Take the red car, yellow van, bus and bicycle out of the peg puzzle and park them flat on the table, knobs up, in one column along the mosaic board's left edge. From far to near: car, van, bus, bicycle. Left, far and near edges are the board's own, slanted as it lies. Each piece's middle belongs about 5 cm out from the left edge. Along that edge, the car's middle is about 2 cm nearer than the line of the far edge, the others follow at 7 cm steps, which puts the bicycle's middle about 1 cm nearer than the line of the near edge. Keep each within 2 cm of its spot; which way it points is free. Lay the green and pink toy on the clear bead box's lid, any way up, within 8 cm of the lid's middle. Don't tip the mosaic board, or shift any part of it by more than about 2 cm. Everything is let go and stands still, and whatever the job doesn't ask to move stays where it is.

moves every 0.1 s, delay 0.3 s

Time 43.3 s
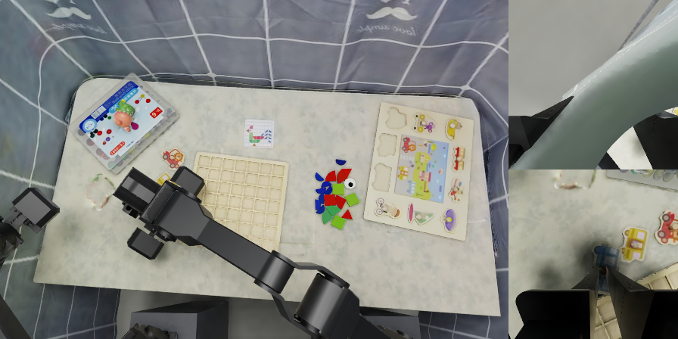C573 R443704289464591521552500586007 L388673274475594524568500574060

hold
hold
hold
hold
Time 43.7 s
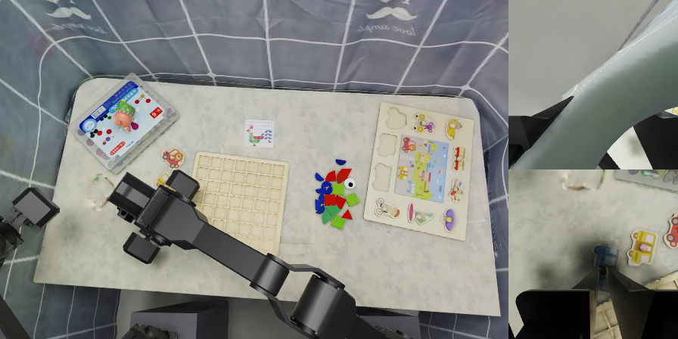C573 R442704288464591521551500586007 L388673274475594524568500574060

R500505500
R499509500
R500512500
R500511500
R500507500
R500505500
R500505500
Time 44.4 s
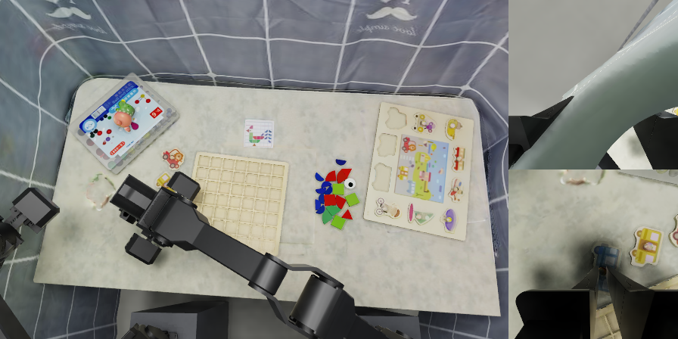C573 R442708288464591521551500586007 L388673274475594524568500574060

R499503501500500500527
R500501500500500500527
R500500501501500500523
hold
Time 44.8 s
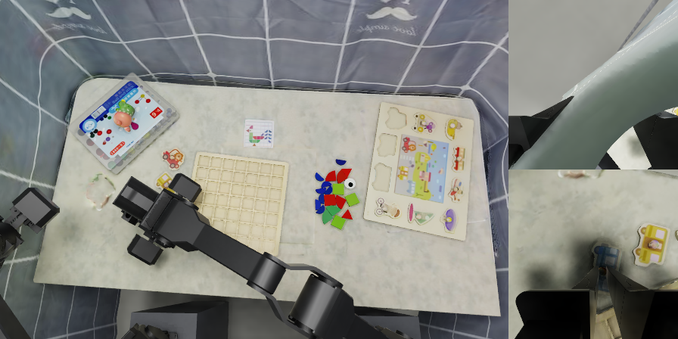C573 R442710288464591521551500586009 L388673274475594524568500574060

hold
hold
hold
hold
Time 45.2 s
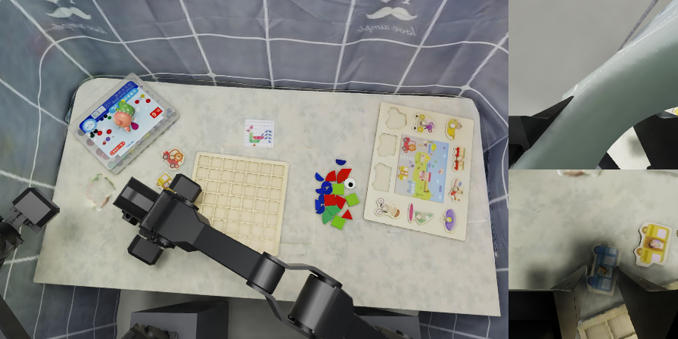C573 R442710288464591521551500586034 L388673274475594524568500574060

R500496500
R500492500
R500484500
R500479500
R500481500
R500485500
R500493500
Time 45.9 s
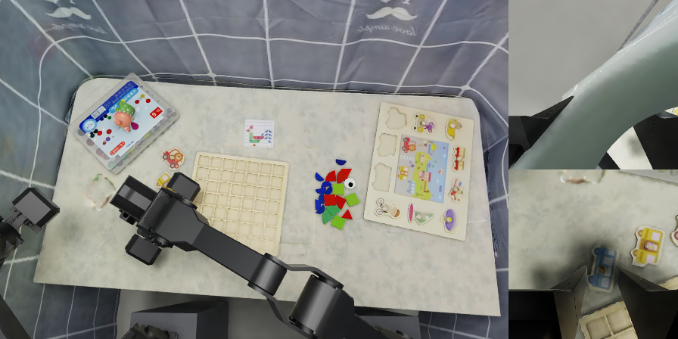C573 R442706288464591521551500586034 L388673274475594524568500574060

R500497500
hold
hold
hold
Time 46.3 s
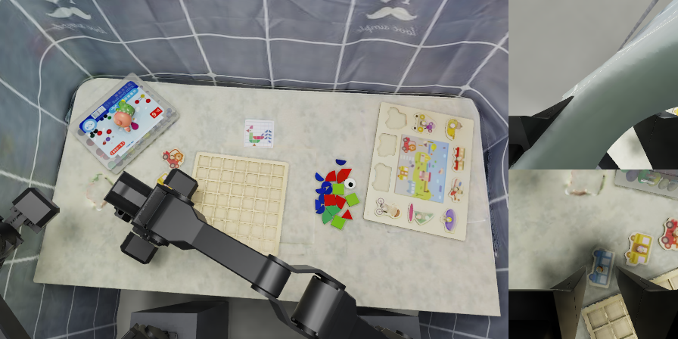C573 R441701288464591521551500586034 L388673274475594524568500574060

hold
R504499503500501501500
R515497513500504500500
R532495525499508500500
R550492535500512500500
R567491540500515500500
R580491540499518500500
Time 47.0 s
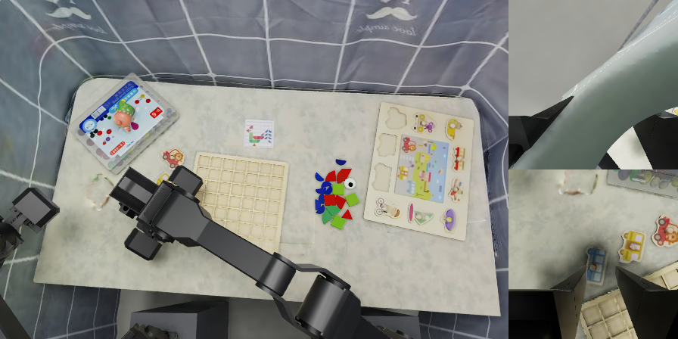C573 R444701290464591522552500585034 L388673274475594524568500574060

R592492536499520499500
R601494528500522499500
R607497517500523500500
R609500506500524500500
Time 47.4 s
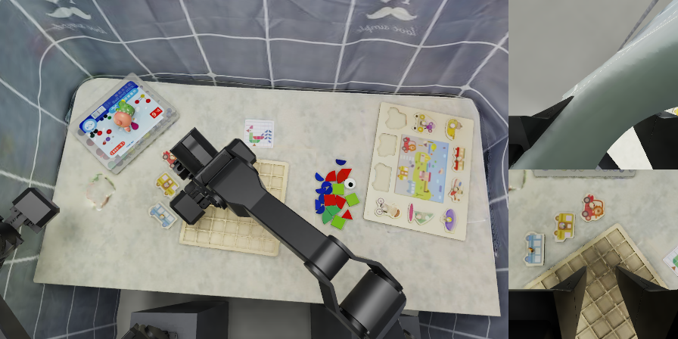C573 R474696308471591529571500570034 L388673274475594524568500574060

R606504494499525500500
R598508481499524500500
R589511473499523500500
R577513467500521500500
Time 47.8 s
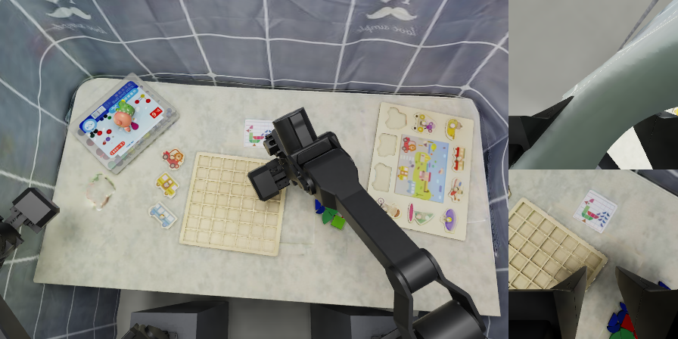C573 R516694313482591537590500543034 L388673274475594524568500574060

R565515465500520500500
R552516465500517500500
R538513470500513500500
R526510477500510500500
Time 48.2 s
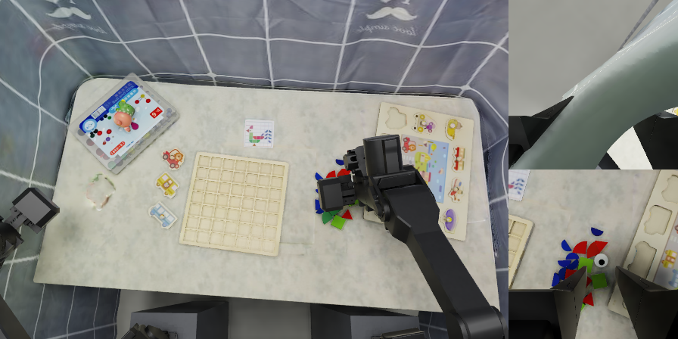C573 R551698302495591541599500513034 L388673274475594524568500574060

R514506486500506500500
R505503494
R501501499
hold
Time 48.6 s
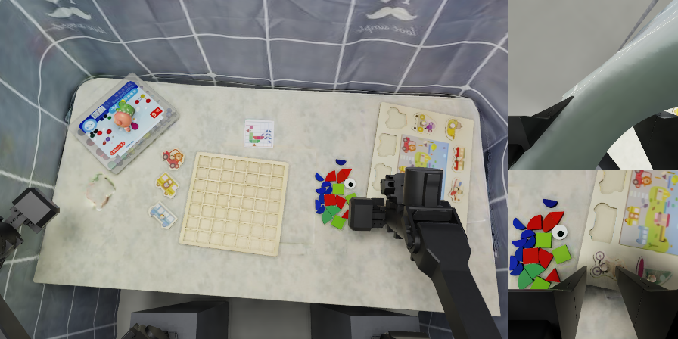C573 R565702292502591541600500496034 L388673274475594524568500574060

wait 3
R500503501
R501507503
R501511504
R501512504
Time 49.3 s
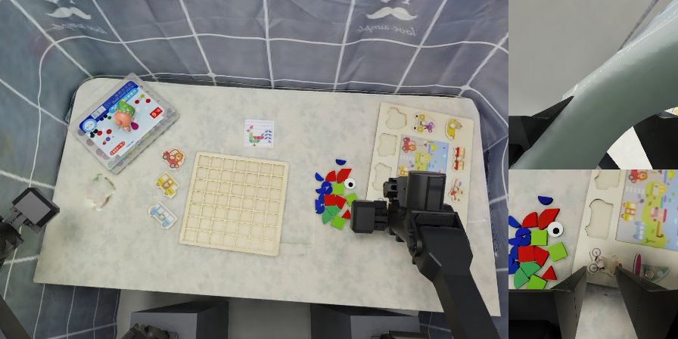C573 R566703291502591541600500494034 L388673274475594524568500574060

R501511503
R500510502
R500508501
R500506500
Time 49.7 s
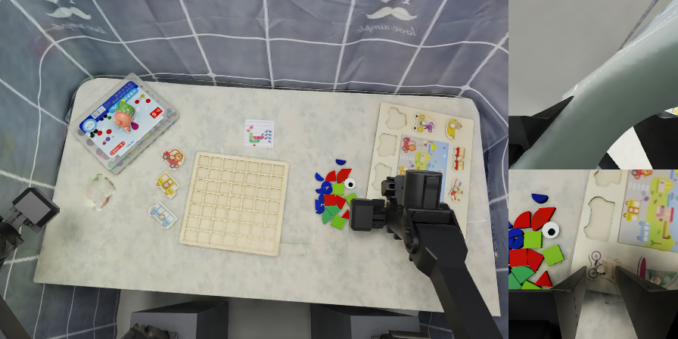C573 R566706292502591541600500494034 L388673274475594524568500574060

R500504500500500500466
R500502500500500500466
R500501499499500500482
R499500499500500500493
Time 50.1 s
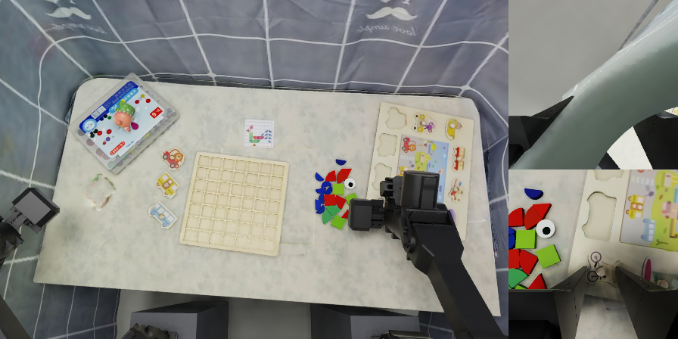C573 R566710293502591541600500494026 L388673274475594524568500574060

R500500500500500500493
R500501499500500500493
R500496500
R500492499
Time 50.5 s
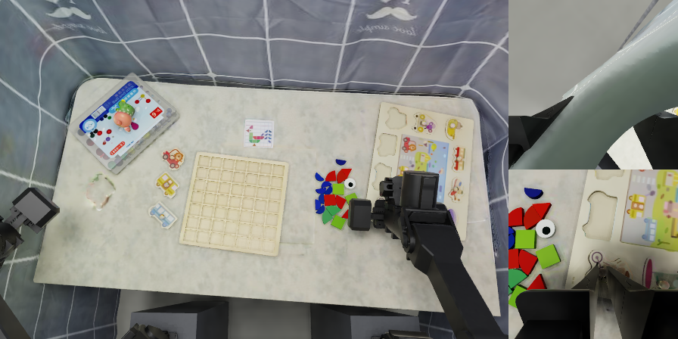C573 R566710293502591541600500494007 L388673274475594524568500574060

R500483500
R500476500
R500479500
R500484500
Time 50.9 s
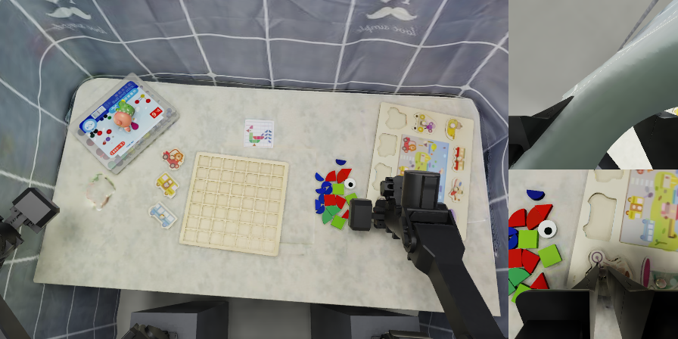C573 R566709293502591541600500494007 L388673274475594524568500574060

R499491500
R499496500
hold
hold
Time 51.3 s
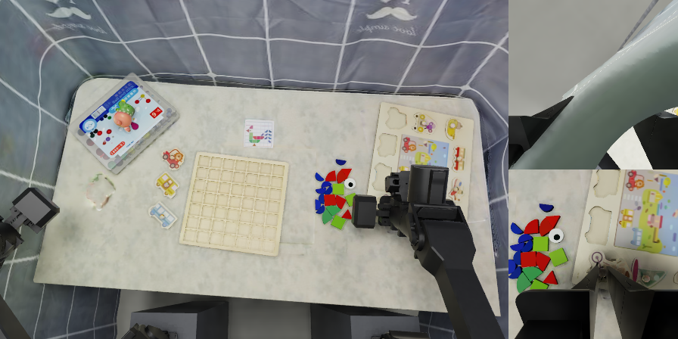C573 R566701293502591541600500494007 L388673274475594524568500574060

R497499503500499500493
R489497509500496500493
R477494516500491500493
R463492523500486500493
R448491527500483500493
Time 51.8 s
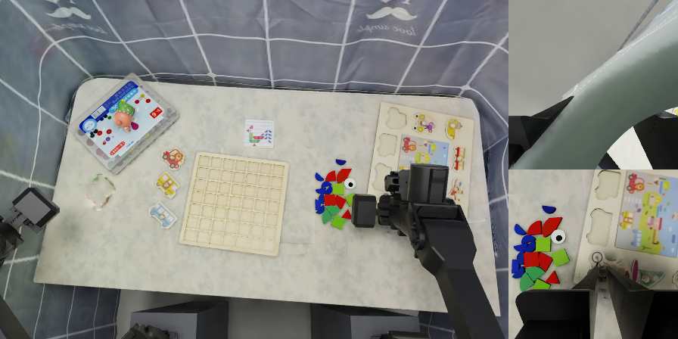C573 R565700294502591541600500496007 L388673274475594524568500574060

R434491527500480500493
R421492524500478500493
R409494519501475500493
R399496509501474501493
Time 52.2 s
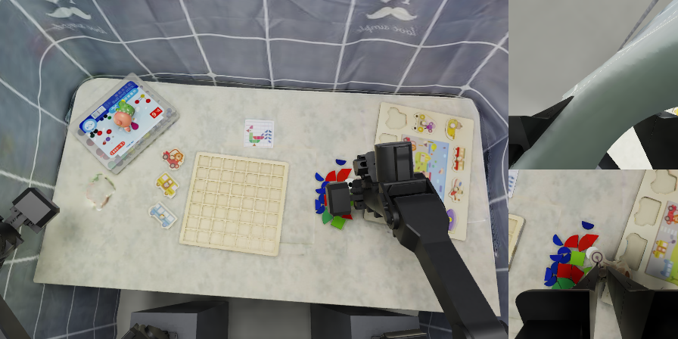C573 R548697303493591541599500516007 L388673274475594524568500574060

R392499496500473500493
R389503482500474500493
R389506469500474500493
R394509458500475500493
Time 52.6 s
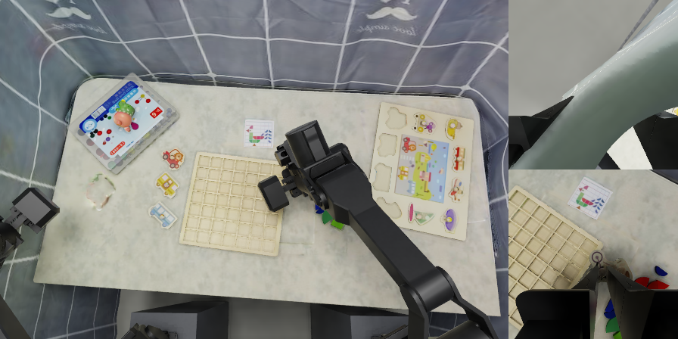C573 R511695309479591536587500549007 L388673274475594524568500574060

R404510449500476500493
R416511444500478500493
R430511444500481500493
R446510450500485500493
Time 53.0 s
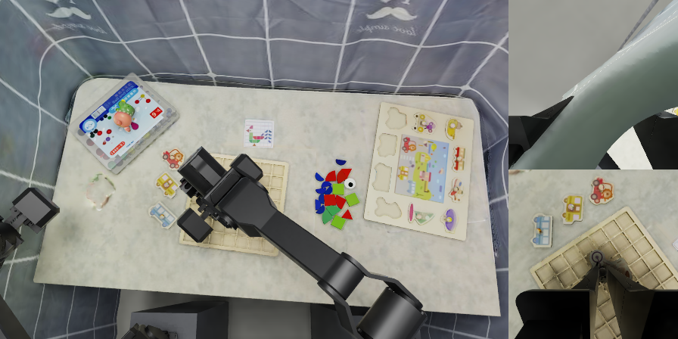C573 R467699295468591526564500577007 L388673274475594524568500574060

R462508460500489500493
R478505475500494500493
R491502491
R498500499
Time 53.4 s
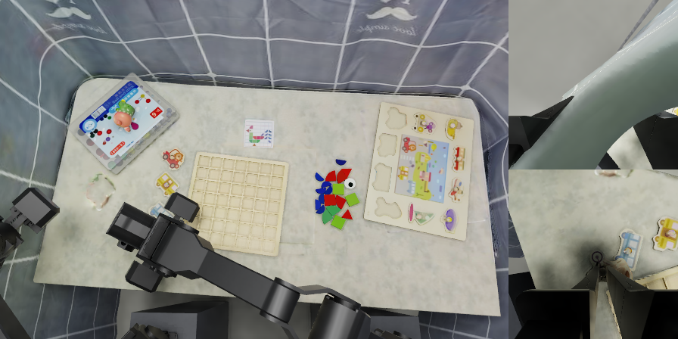C573 R442703273462591517543500590007 L388673274475594524568500574060

hold
hold
hold
hold
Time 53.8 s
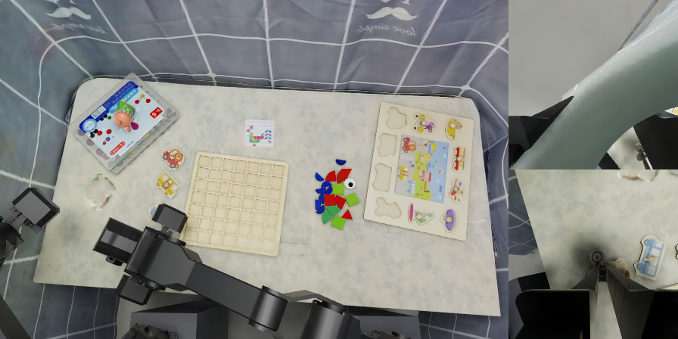C573 R438704269462591516540500592007 L388673274475594524568500574060

R500505500
R500510500
R500512499
R500512500
R500507500
R501506500
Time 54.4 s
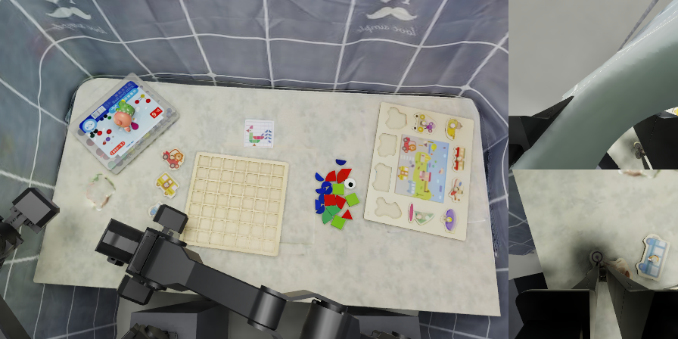C573 R438706269462591516540500592007 L388673274475594524568500574060

R500506500
R500504500500500500527
R500501500500500500527
R500500500500500500523
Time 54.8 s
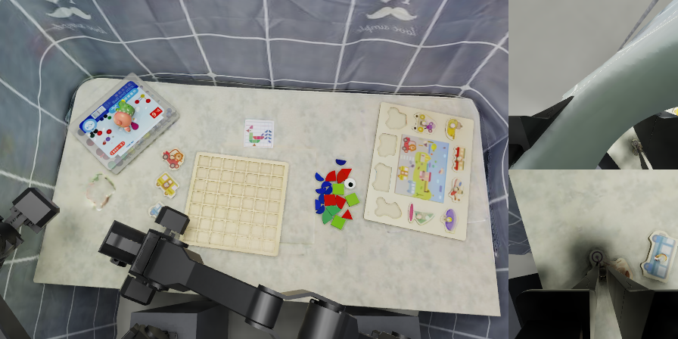C573 R438709269462591516540500592007 L388673274475594524568500574060

hold
hold
hold
hold
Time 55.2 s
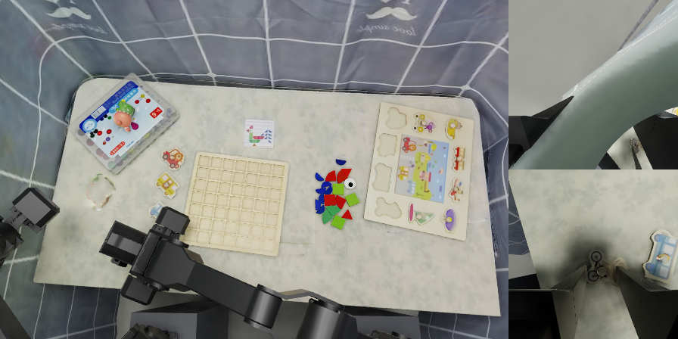C573 R438710269462591516540500592035 L388673274475594524568500574060

hold
R500496500
R500493500
R501485500
R501480500
R501482500
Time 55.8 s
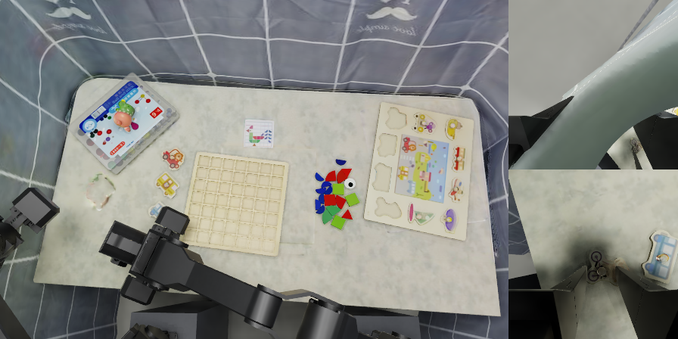C573 R438709269462591516540500592034 L388673274475594524568500574060

R500486499
R500493500
R500498500
hold
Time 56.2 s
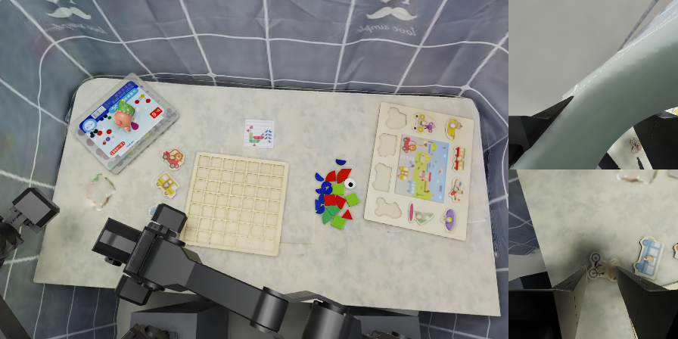C573 R438703269462591516540500592034 L388673274475594524568500574060

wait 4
R504497505500501501500
R517490518500505501500
R536480535501510501500
R556471549501515501500
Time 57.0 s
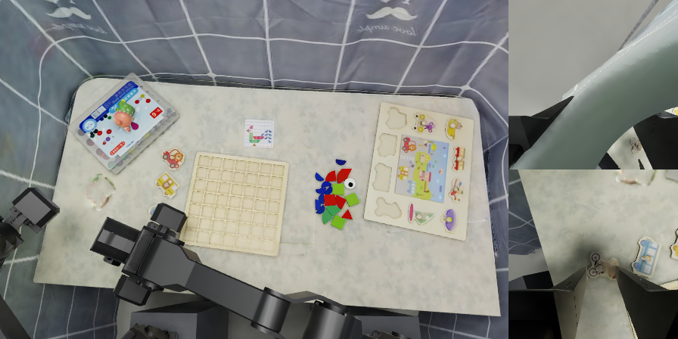C573 R438701269462591516540500592034 L388673274475594524568500574060

R575467554501518501500
R590465552501521501500
R601467544501523501500
R607469532501525502500
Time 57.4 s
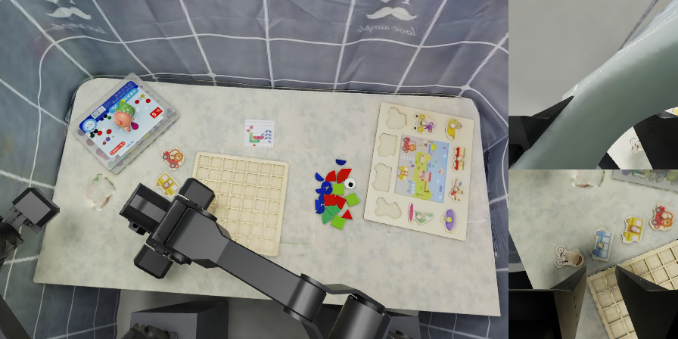C573 R455692284464590523554500584034 L388673274475594524568500574060

R608474519502525502500
R603481505501524501500
R593486494501522501500
R579491487501520500500
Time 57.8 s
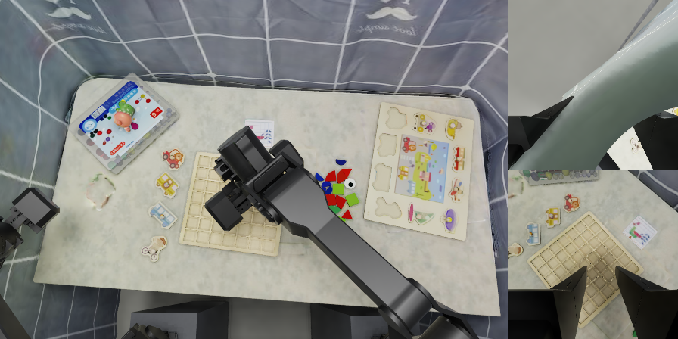C573 R495678301472589536579500562034 L388673274475594524568500574060

R562495484502516500500
R544498485501512500500
R526500491501507500500
R510499496
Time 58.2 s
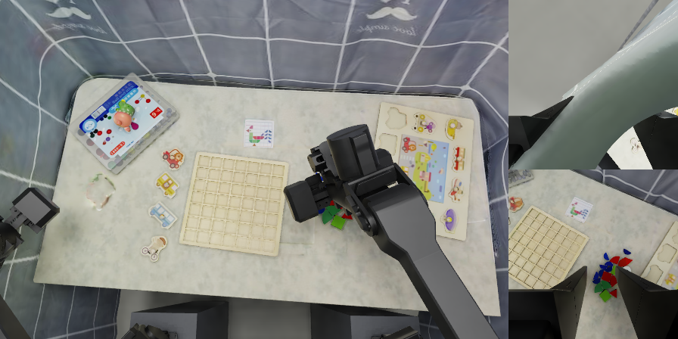C573 R530672299483588545594500535034 L388673274475594524568500574060

R502499499
hold
hold
hold
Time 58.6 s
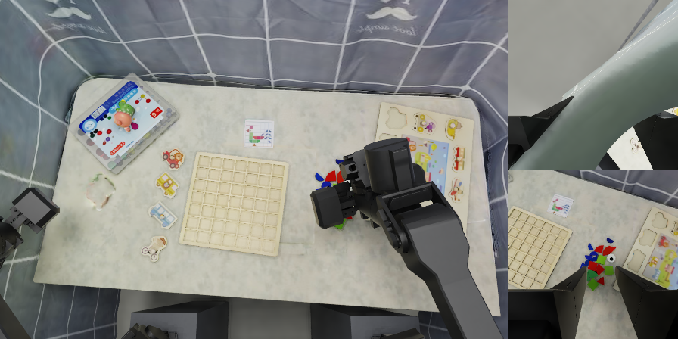C573 R540672296487587547596500527034 L388673274475594524568500574060

hold
hold
hold
hold
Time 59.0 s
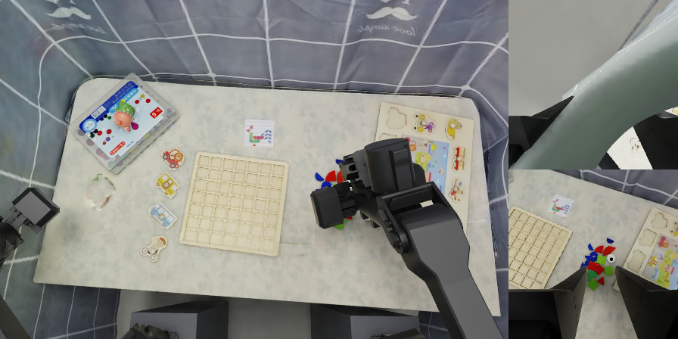C573 R540672296487587547596500527034 L388673274475594524568500574060

hold
hold
hold
hold
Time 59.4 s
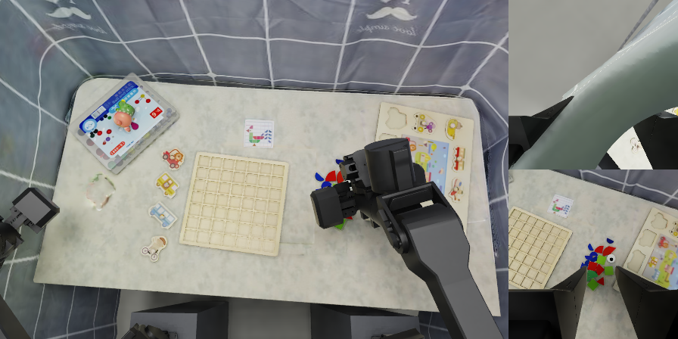C573 R540672296487587547596500527034 L388673274475594524568500574060

hold
hold
hold
hold
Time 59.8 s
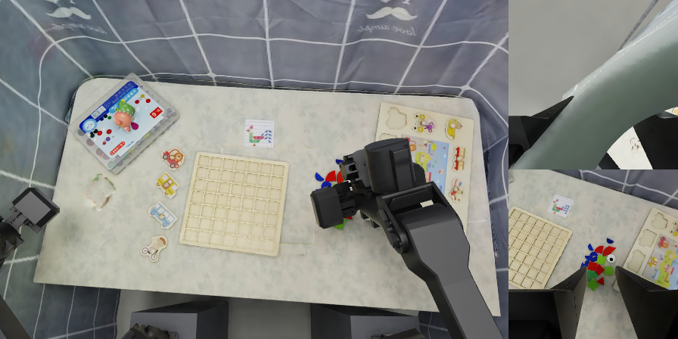C573 R540672296487587547596500527034 L388673274475594524568500574060

done
